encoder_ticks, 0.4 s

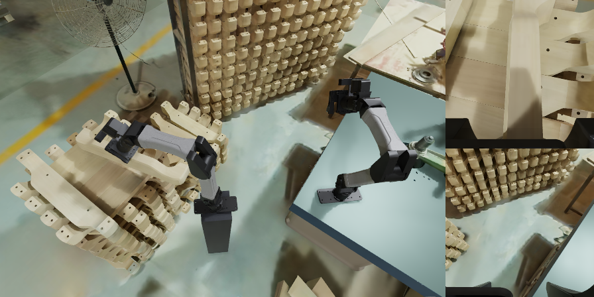R joints -1 71 71 -42 1 0, 332 -299 234, 74 -2 -67, -2 -100 1, 74. L joints 64 93 91 -52 -2 1, 164 647 210, 23 55 -80, 90 -43 -3, 37. Camera -394 301 1109, 54 -5 -84, -9 -100 1
2037,2859,2858,1571,2056,2043,74,2781,3109,3087,1460,2030,2060,37

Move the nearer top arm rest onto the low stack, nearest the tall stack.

2037,2859,2858,1571,2056,2043,74,2694,3134,3253,1392,2068,2068,0
